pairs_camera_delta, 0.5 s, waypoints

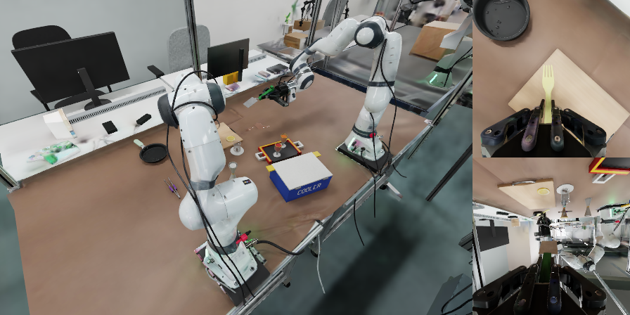R 156 -366 1369, -87 35 -34, 49 58 -65, 20. L -212 -119 1391, -9 67 74, 23 -70 67, 15. Camera 964, 0 -72 -70

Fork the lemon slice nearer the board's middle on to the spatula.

R: position x=-5 y=-10 z=+2 rotation rx=-2.1 ry=+1.7 rz=+1.2 grip=-20 | L: position x=+3 y=+9 z=+10 rotation rx=-1.0 ry=-1.4 rz=-3.8 grip=-15
